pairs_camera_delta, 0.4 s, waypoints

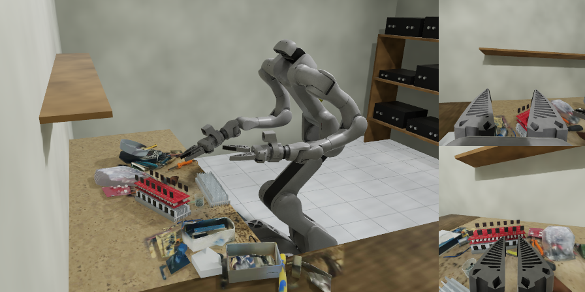R -175 59 1959, -75 47 -46, -62 -25 75, 32. L 37 28 1631, -97 0 -23, -22 -34 92, 119. Camera 915, 0 -94 -34

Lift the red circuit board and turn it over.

R: position x=-47 y=+84 z=-100 rotation rx=+0.2 ry=-8.3 rz=-0.9 grip=+1 | L: position x=-29 y=-23 z=-26 rotation rx=-1.7 ry=-1.3 rz=+12.2
